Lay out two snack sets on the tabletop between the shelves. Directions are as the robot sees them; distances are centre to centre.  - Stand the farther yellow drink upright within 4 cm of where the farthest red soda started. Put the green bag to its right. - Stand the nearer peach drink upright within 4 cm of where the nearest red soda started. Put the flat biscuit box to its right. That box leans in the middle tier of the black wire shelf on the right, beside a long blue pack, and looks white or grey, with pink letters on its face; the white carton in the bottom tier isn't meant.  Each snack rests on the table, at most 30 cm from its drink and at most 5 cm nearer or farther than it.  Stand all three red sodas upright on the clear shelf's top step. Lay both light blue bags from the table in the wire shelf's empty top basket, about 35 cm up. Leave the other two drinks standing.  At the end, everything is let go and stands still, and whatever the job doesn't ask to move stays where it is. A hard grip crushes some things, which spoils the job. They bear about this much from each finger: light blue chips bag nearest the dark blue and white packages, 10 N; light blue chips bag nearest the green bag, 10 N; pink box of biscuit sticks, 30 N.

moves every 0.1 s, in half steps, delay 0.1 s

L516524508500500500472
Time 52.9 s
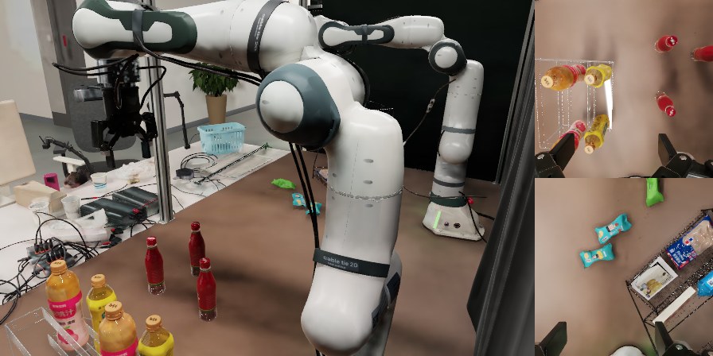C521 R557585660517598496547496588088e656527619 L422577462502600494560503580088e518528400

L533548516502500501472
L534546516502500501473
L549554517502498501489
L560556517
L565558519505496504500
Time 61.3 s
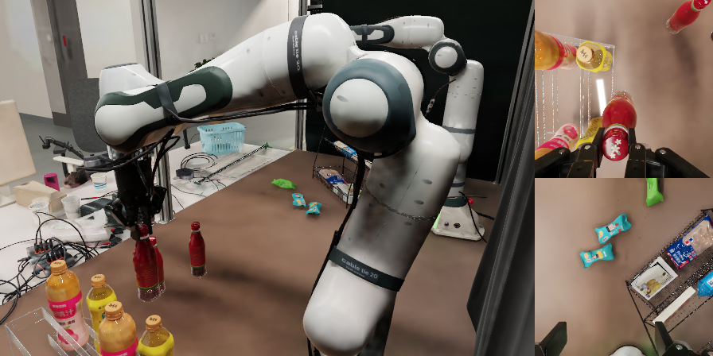C521 R557585660517598496547496588088e656527619 L428607440500600503561497579027e536525386

L433444421492506499490
L439458434492504499490
L433464436490504499490
L429468437490506499490
L431470437491506497490
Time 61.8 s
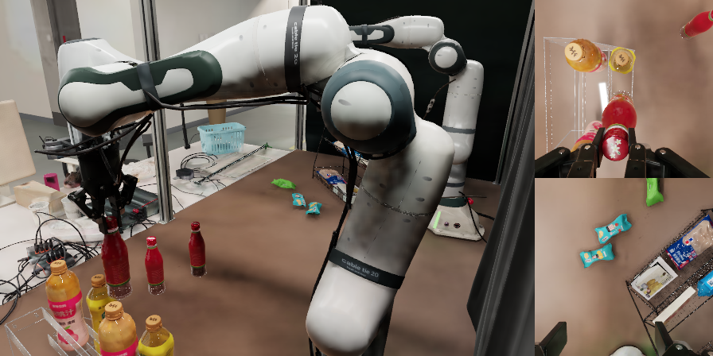C521 R557585660517598496547496588088e656527619 L417597428499600504562497578027e532525386

L425474435491504497490
L422476434491504497490
L426478440491504497490
L420488444492504497490
L415494447492504497490
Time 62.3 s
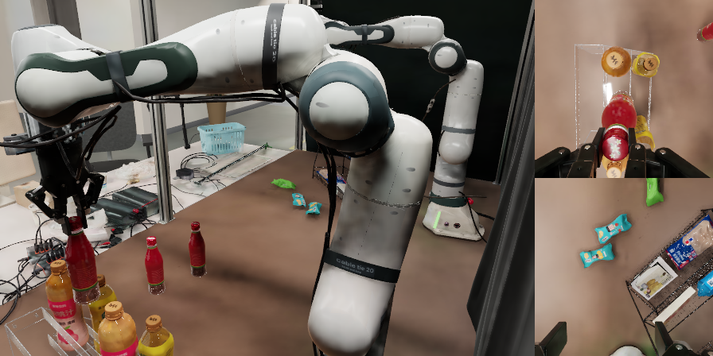C521 R557585660517598496547496588088e656527619 L405593417499600503563499578027e523526388

L419500452493504495490
L422516464495504496490
L428528477498504495490
L436534488498504495490
L445530493
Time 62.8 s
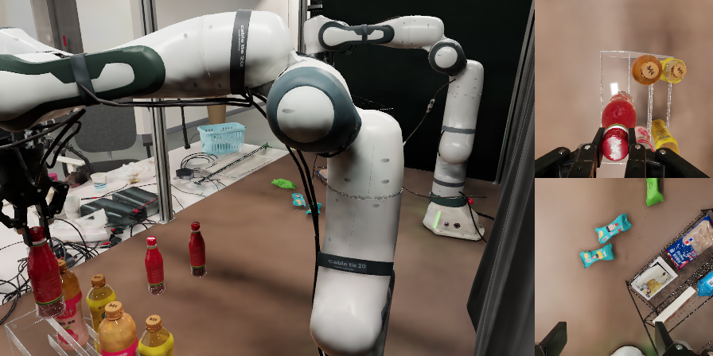C521 R557585660517598496547496588088e656527619 L392596410499600500564500577027e512528392

L459520496
L468518499
L478518501
L483518500
L485518501
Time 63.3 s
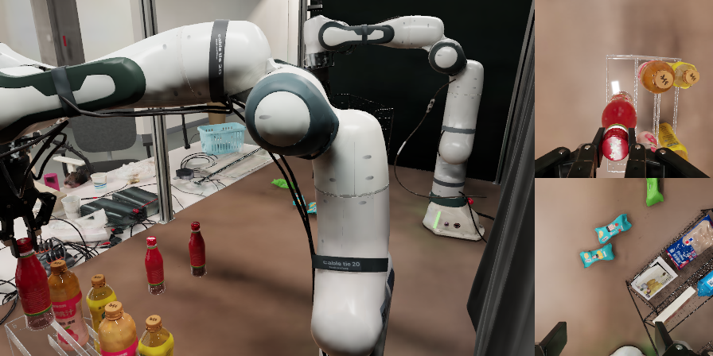C521 R557585660517598496547496588088e656527619 L387600409501600499564501577027e506530394

L487520500
L487522500
L489524500
L491522501
L494516500
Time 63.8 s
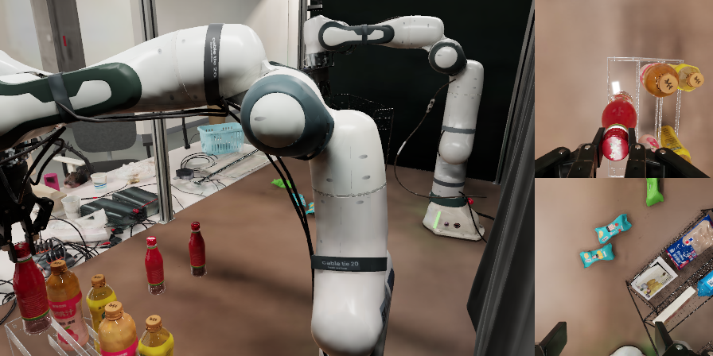C521 R557585660517598496547496588088e656527619 L386603409500600499564501577027e505531394

L496512501
L498508499
L498506499
L498506499
L498506499
L498506499
L498506499
L498506499
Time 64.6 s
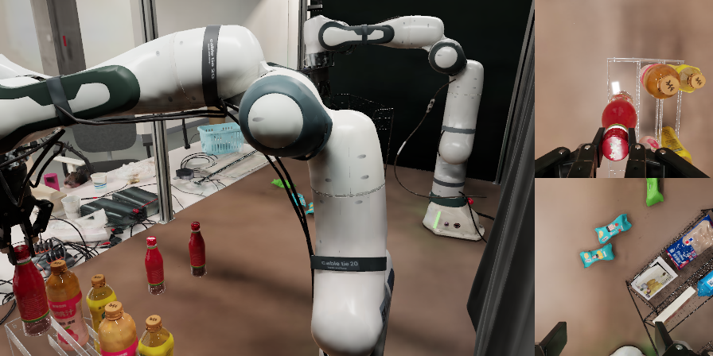C521 R557585660517598496547496588088e656527619 L385604409500600499564500576027e504531394

L500506500
L499504502
hold
hold
hold
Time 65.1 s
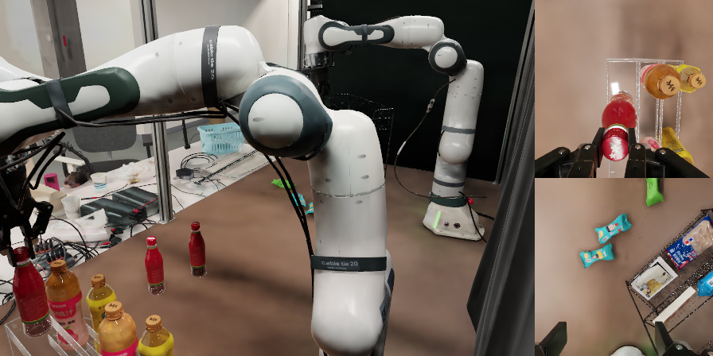C521 R557585660517598496547496588088e656527619 L385605409501600500565500576027e504531394

L504500499
L510500497
L510500497
L510498497
L509502499
L507508498
L507510498
L509514499
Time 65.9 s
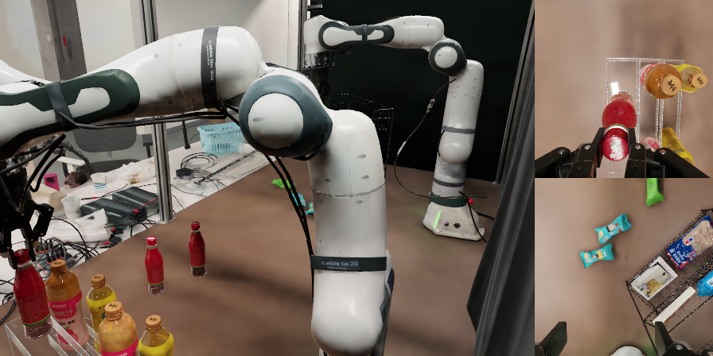C521 R557585660517598496547496588088e656527619 L385606409501600500565500576027e504531394

L509514499
L509512499
L509512499
L506512500
L506512500
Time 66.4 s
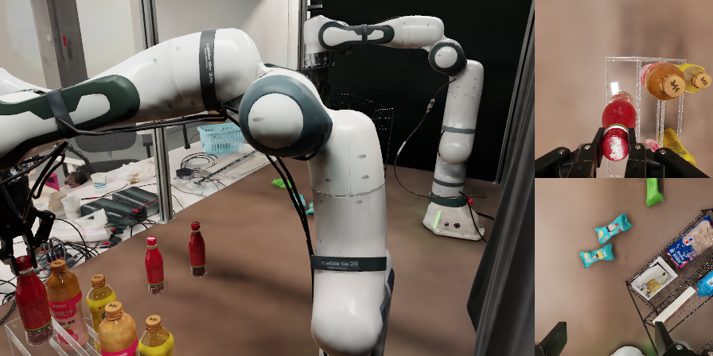C521 R557585660517598496547496588088e656527619 L385610409501600500565500576027e504531394

L506512500
L506514500
L506514500
L506514500
L506514502
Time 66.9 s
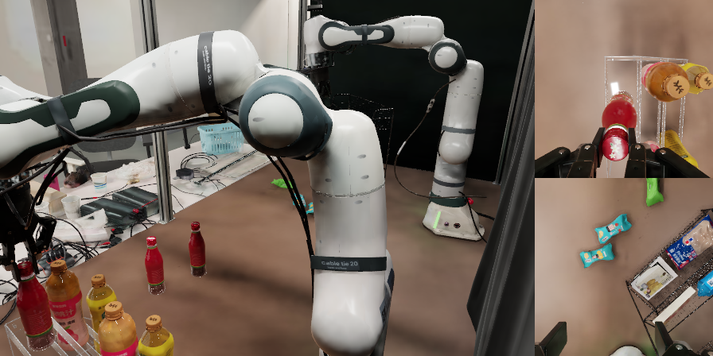C521 R557585660517598496547496588088e656527619 L386613409501600500565500576027e504531394

L506514502
L506514502
L504516501
L503514503
L506520502
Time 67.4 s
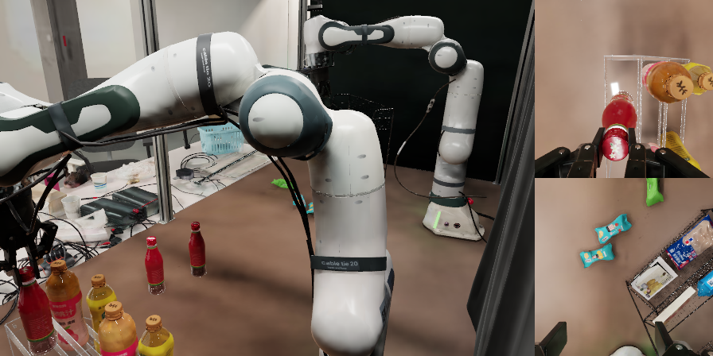C521 R557585660517598496547496588088e656527619 L386615409500600500565500576027e504531394

L506526502
L500500500
hold
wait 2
L500500500500500500533
L500500500500500500533
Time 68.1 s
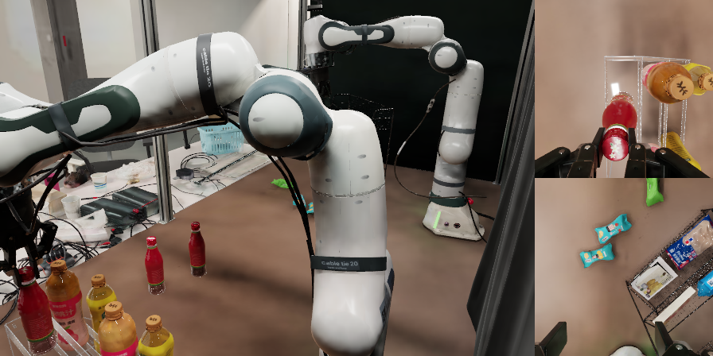C521 R557585660517598496547496588088e656527619 L386615409500600500565500576027e504531394

L500498500500500500533
L500496500500500500524
L502466501500500500512
L503438499
L531410492
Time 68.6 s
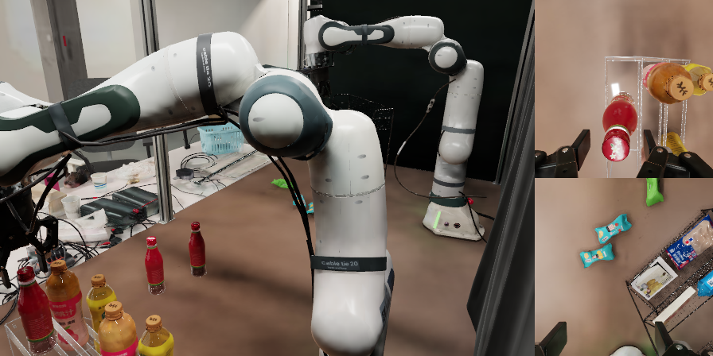C521 R557585660517598496547496588088e656527619 L385613409499600500565500576060e506531394

L558392485
L585408475
L600430470
L601458466
L607488461494500498500
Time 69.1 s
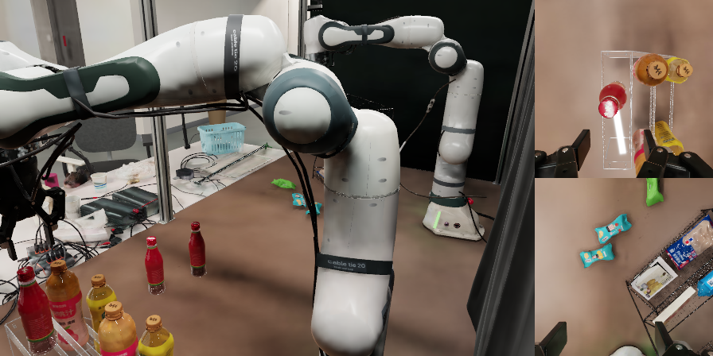C521 R557585660517598496547496588088e656527619 L395597407499600503565498576060e515528390

L611506461492500497500
L607512461492498499500
L604522463491498501500
L602528464490498503500
L595530466492496504500
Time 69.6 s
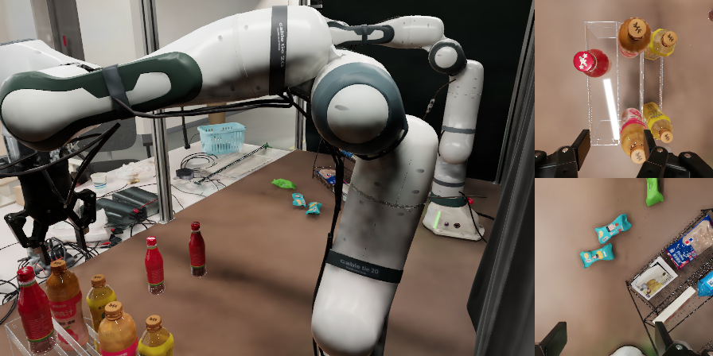C521 R557585660517598496547496588088e656527619 L412600402502600503566496575060e530525384

L588540467492496504500
L575544469492496506500
L563544471490494505500
L554540474490494505500
L537524479490494505500
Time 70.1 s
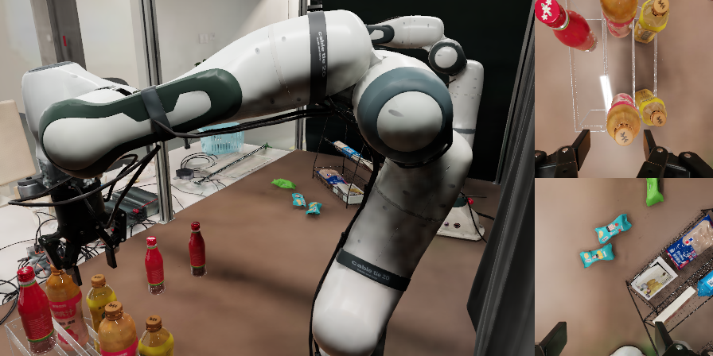C521 R557585660517598496547496588088e656527619 L425608399503600504566495575060e541525380

L526520481490496505500
L517518483490496505500
L512518483490496505500
L510518482490494505500
L510516482490494505500
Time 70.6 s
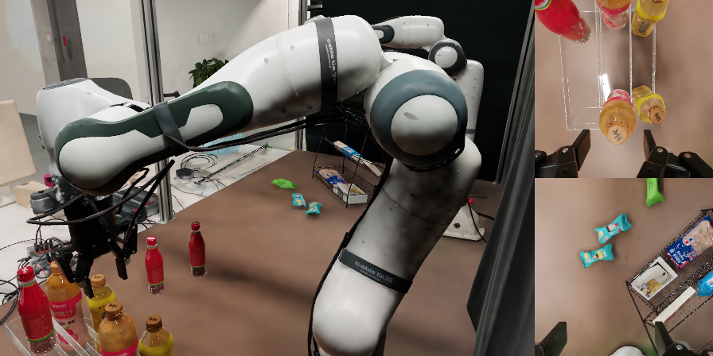C521 R557585660517598496547496588088e656527619 L427613399503600504566495575060e544526379

L510514482490494505500
L510512482490496505500
L510510482490496505500
L509504482490496505500
L507498481490496505500
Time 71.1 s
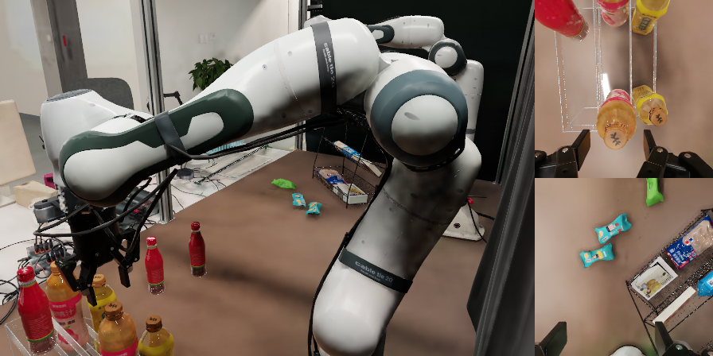C521 R557585660517598496547496588088e656527619 L428617399503600504566495575060e544526379

L506494483490496505500
L506492483492496506500
L506492483492496506500
L506492483492496506500
L506494483490496505500
L506494483490496505500
L507494487492496504500
L505494491494496504500
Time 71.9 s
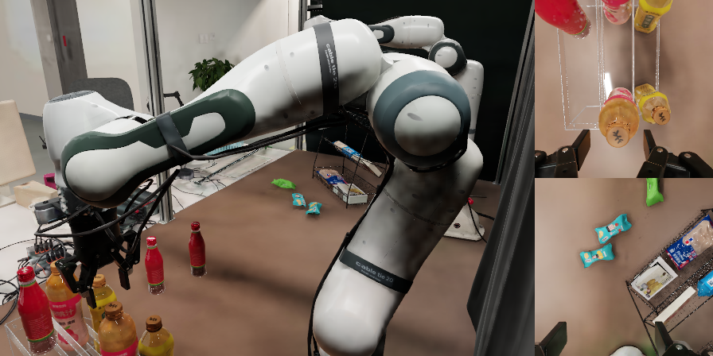C521 R557585660517598496547496588088e656527619 L428616398502600503566497575060e544526378

L505496491494496504500
L505496491493496502500
L505496491493496502500
L503496491493496502500
L503496491493498502500
L503496491493498502500
L503496491493498502500
L503496491493498502500
L503496491493498502500
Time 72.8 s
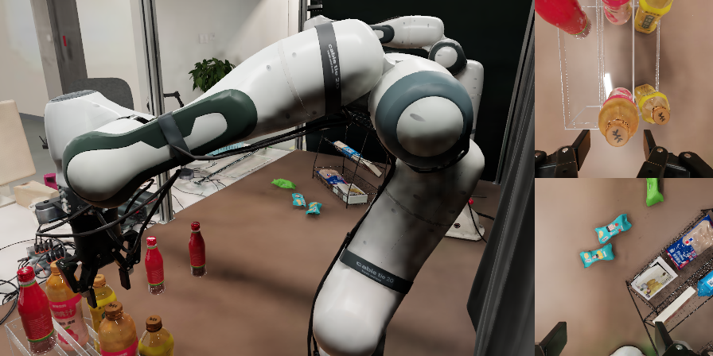C521 R557585660517598496547496588088e656527619 L428616397501600502566497575060e545526378

L504496495495496502500
L505496498
L504498499
hold
hold
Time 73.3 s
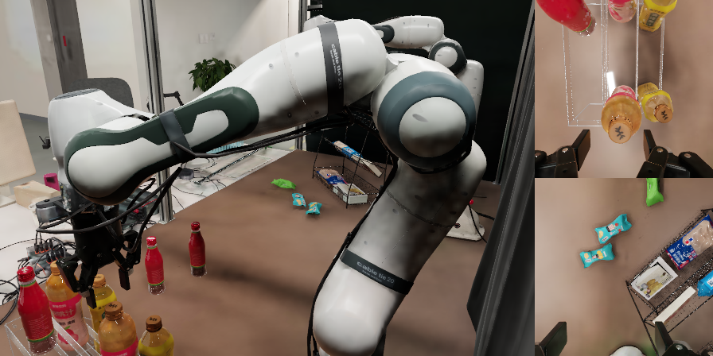C521 R557585660517598496547496588088e656527619 L429616397500600500565499576060e546526378

hold
hold
L502524501
L503550503
L503556503
L503554503
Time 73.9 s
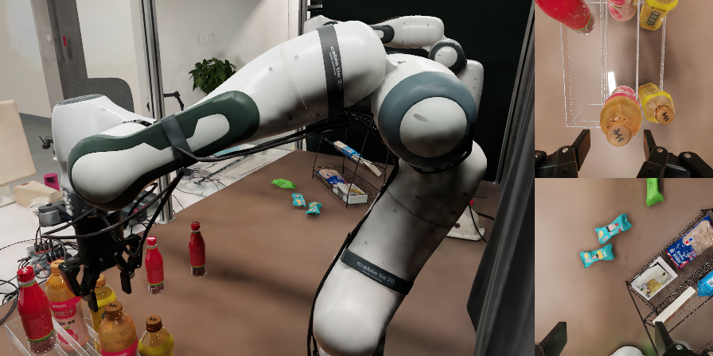C521 R557585660517598496547496588088e656527619 L429620397500600500564500577060e546526378

L498534499500500500495
L494518498498500499495
L492508497498500499490
L490504499498500499495
L490504499501500498491
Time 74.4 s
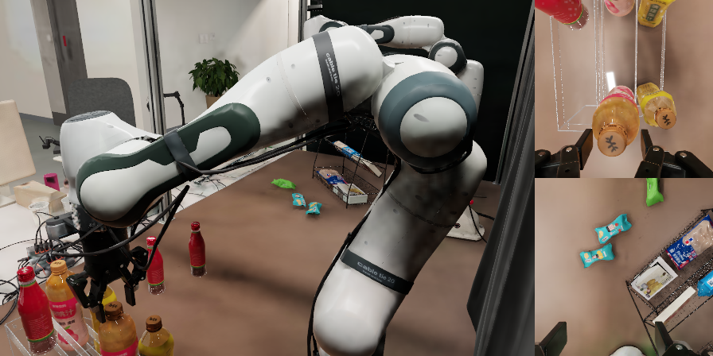C521 R557585660517598496547496588088e656527619 L430624397500600500565500576050e546526378

L492504499501500498495
L492504499501500498490
L492504499501500498494
L492504499501500498460
L492504499501500498460
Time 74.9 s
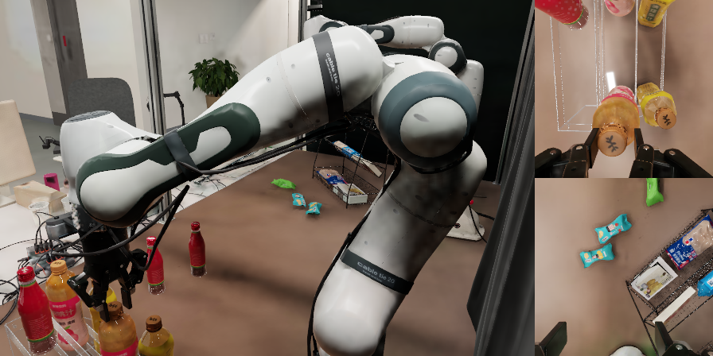C521 R557585660517598496547496588088e656527619 L430624397500600500565500576039e546526378

L492504499501500498461
L492504499501500498470
L491504501501500498470
L491504501501500498470
L493504502
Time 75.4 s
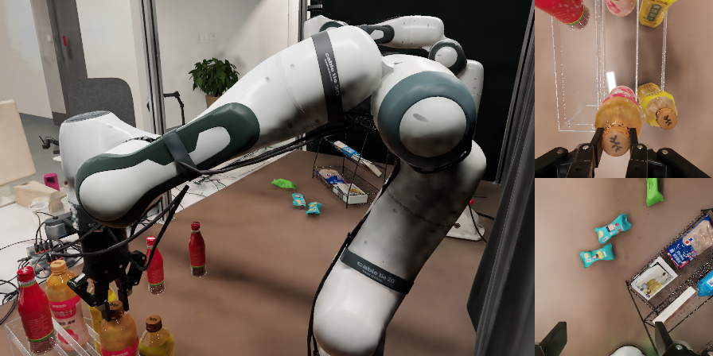C521 R557585660517598496547496588088e656527619 L430624397500600500564500577030e546526378

L496504501
L496504501
L497504501
L497482501
L497460501
L497432501
L497406503
L485388514
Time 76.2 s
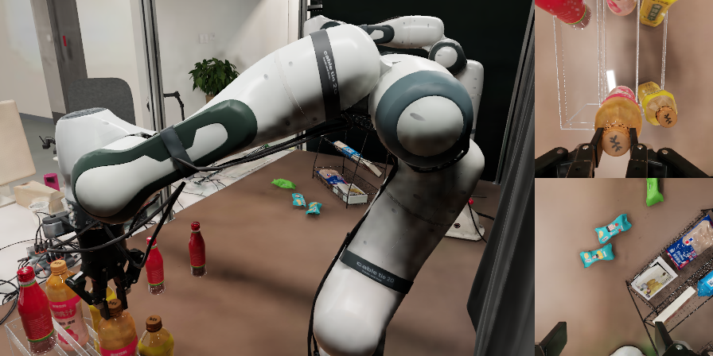C521 R557585660517598496547496588088e656527619 L430621396501600499564500577030e545526379

L475382527
L468396554
L458414576
L452430587
L459446598
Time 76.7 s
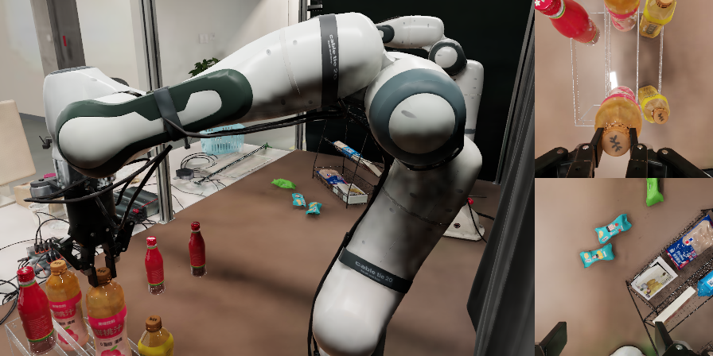C521 R557585660517598496547496588088e656527619 L424606402499600499565502576030e542526380

L469454606
L477456606
L491458609
L504460610
L511462606
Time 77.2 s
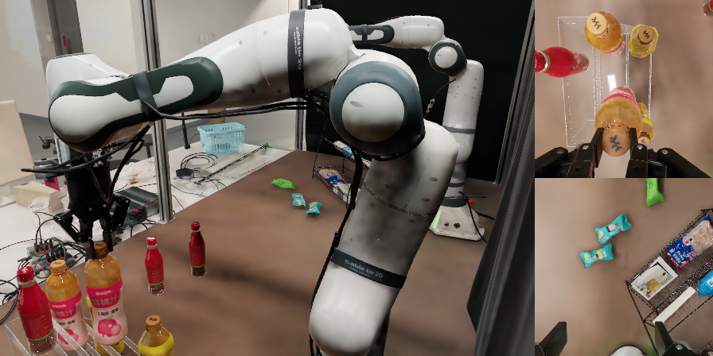C521 R557585660517598496547496588088e656527619 L419604419500600498565502576030e534525385

L525468604
L531472604
L537476600
L541480599
L546484597
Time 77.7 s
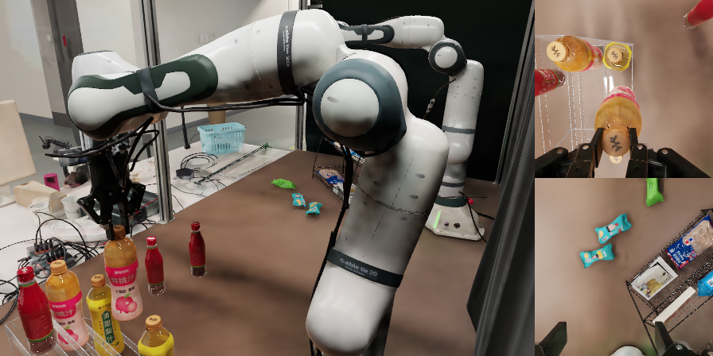C521 R557585660517598496547496588088e656527619 L423605436500600498565502576030e532525388

L548486593
L552492593
L557498590506498502490
L557502586506498502490
L562506583506498502490
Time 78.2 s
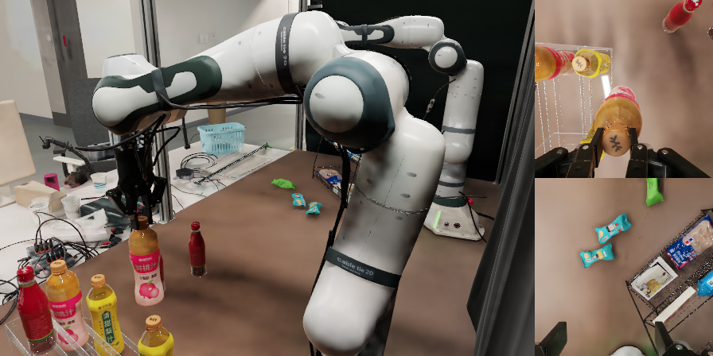C521 R557585660517598496547496588088e656527619 L431608452501600497565502576030e532525390

L564508582508498501490
L564510578508498501490
L567512575508498501490
L569516573508498503490
L568516571508498503490
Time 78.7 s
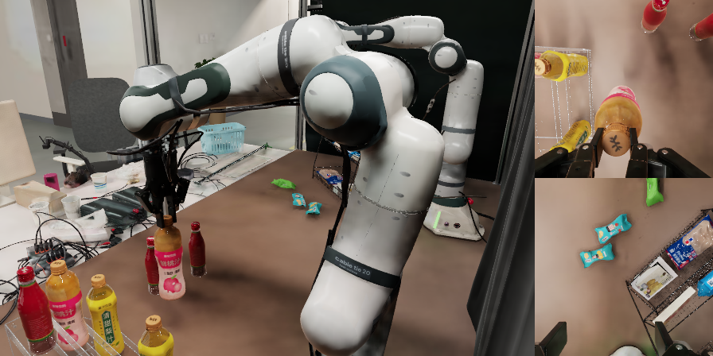C521 R557585660517598496547496588088e656527619 L441614464501600497565502576030e533525392

L569520569508498503490
L570524565506498500490
L568526560506498500490
L562538554506498500490
L555548547506496500490
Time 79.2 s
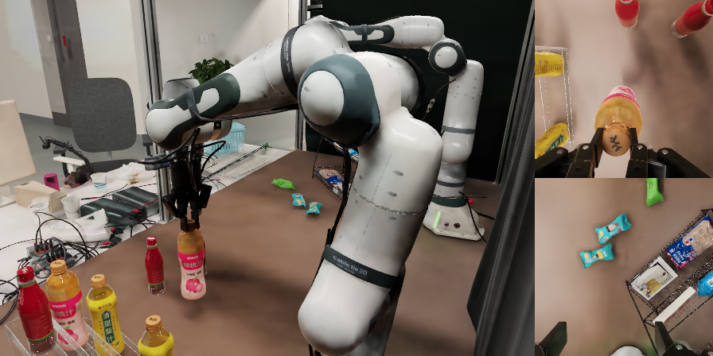C521 R557585660517598496547496588088e656527619 L452623475500600497566502575030e533525394

L544538537506496500490
L531542526506496500490
L519540517508498501490
L514524514508498501490
L511518510506496500490
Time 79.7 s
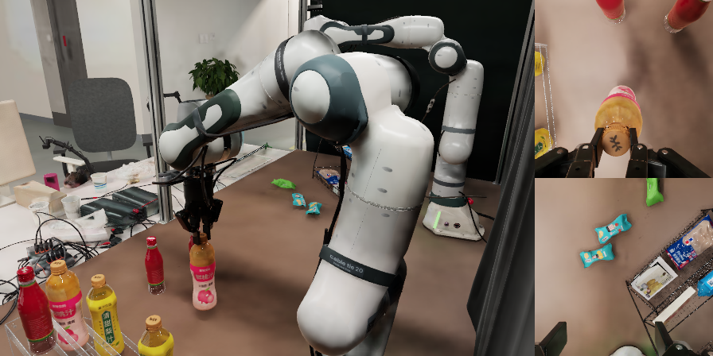C521 R557585660517598496547496588088e656527619 L456636478501600497566502575030e531525396

L510514508506496500490
L509500510506496502490
L507502509506498502490
L506500508506498502490
L506502508506498502490
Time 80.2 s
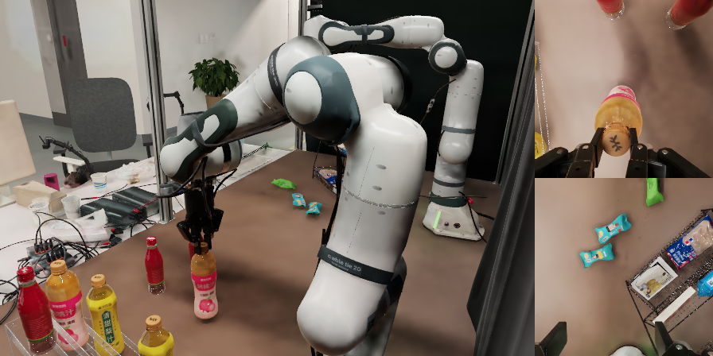C521 R557585660517598496547496588088e656527619 L457641478501600497565501576030e529526398

L506496506506498502490
L504496506506498502490
L504494506506498502490
L502494505506498502490
L503500503
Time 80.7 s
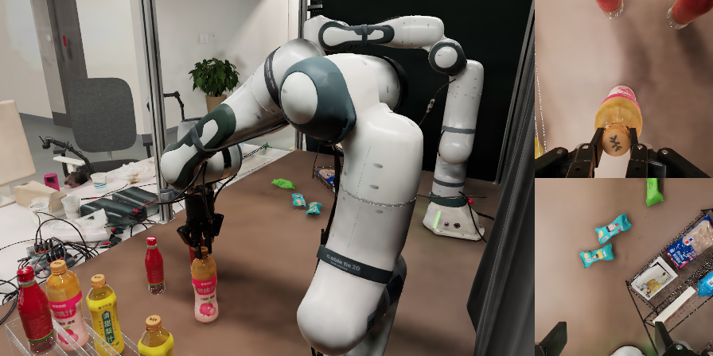C521 R557585660517598496547496588088e656527619 L457644478501600498565501576030e528526398

L503502503
L503502503
L504502501
L504502501
L504502501
L504502501
L506502502
L506502500
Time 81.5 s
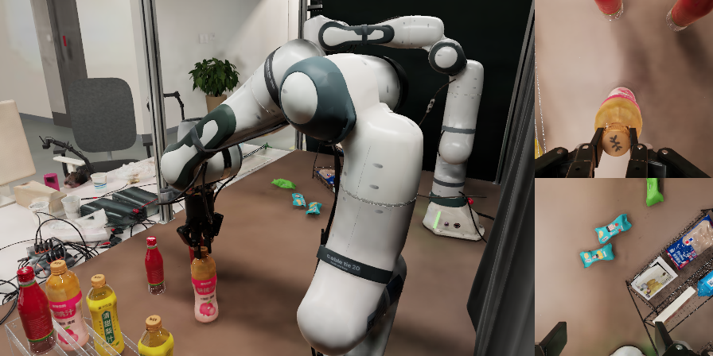C521 R557585660517598496547496588088e656527619 L456644479500600498565501576030e528526398

L506502500
L506502500
L506500500502498501530
L506500500502498501530
L506498500502498501530
L507496498502498501523
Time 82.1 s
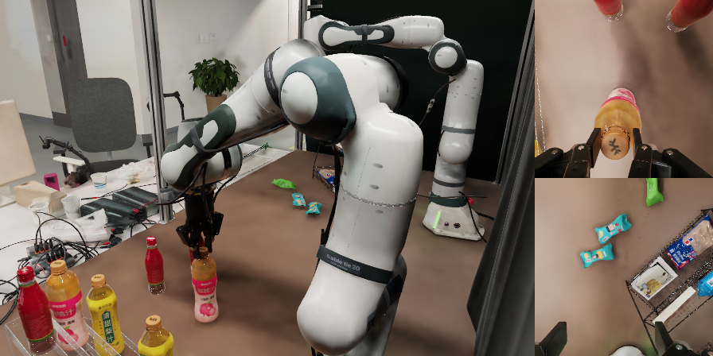C521 R557585660517598496547496588088e656527619 L456644479500600499565501576050e528526398

L506468500502498501510
L506440500
L487408512
L471384522
L453394532
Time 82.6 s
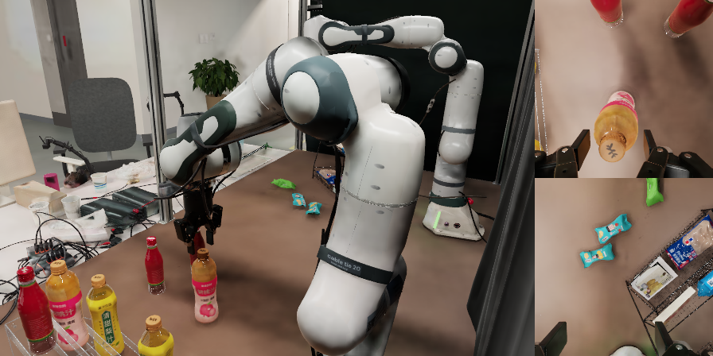C521 R557585660517598496547496588088e656527619 L454637481499600500565501576060e528526398

L440414538
L441444536
L432472542496500494500
L424488547496502494500
L426494546495504496500
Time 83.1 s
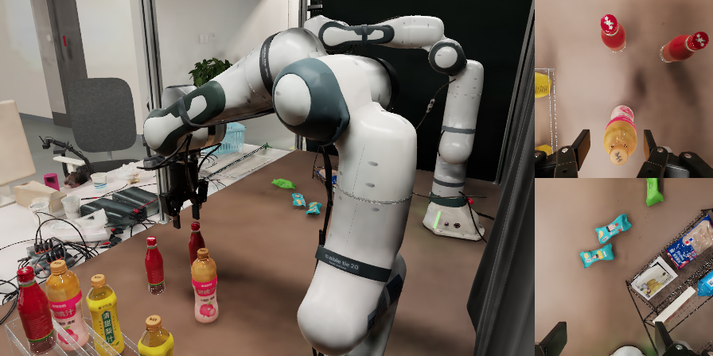C521 R557585660517598496547496588088e656527619 L443625489499600502563499577060e523527402

L420502546494504498500
L418504547494504498500
L426504542494504498500
L424510541494504498500
L423516543494506500500
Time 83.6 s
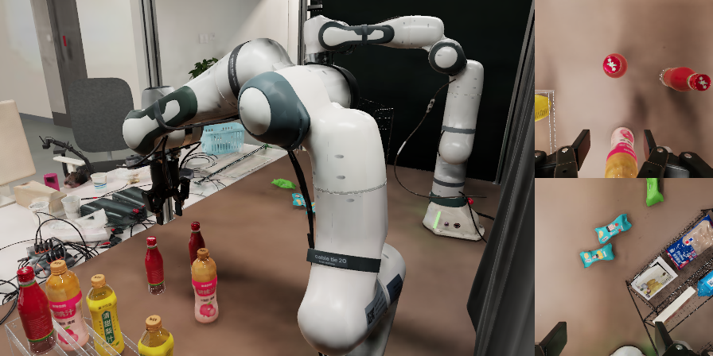C521 R557585660517598496547496588088e656527619 L430628498500600503563498578060e510533411

L429518539494506500500
L434526536494506500500
L443530531494506500500
L451530525494506500500
L459524519494506500500
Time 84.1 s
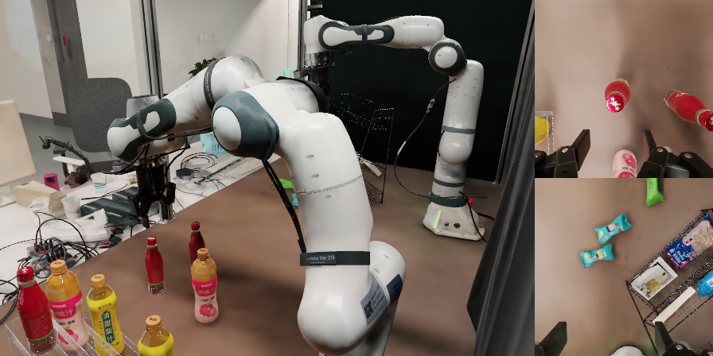C521 R557585660517598496547496588088e656527619 L418636505500600502563498578060e500540418

L470510513494506500500
L479506505496506501500
L487504502496506501500
L492504497495506502500
L492504497495506502500
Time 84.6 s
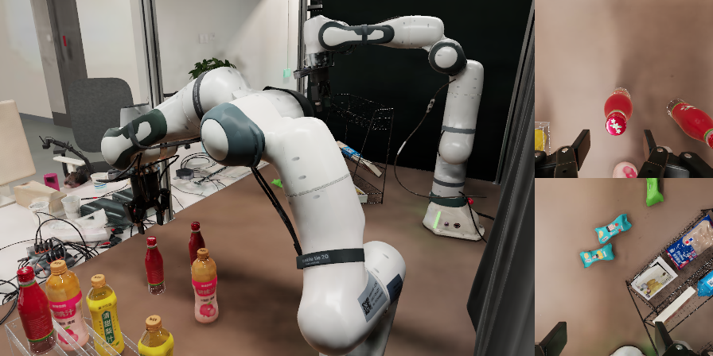C521 R557585660517598496547496588088e656527619 L415641507502600502563498578060e495544422

L492506499495506502500
L489508500497506503500
L489508502497506503500
L489504502497506503500
L489498500496506505500
